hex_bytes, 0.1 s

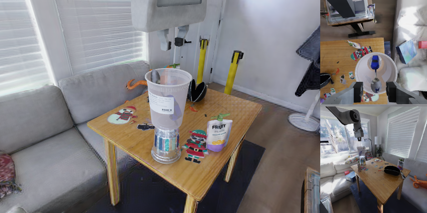R 30 89 425, 0 100 3, -67 2 -74, 34. Camera 431, 1 52 86, 100 -1 0

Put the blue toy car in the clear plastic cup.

8008008007F48067FF881
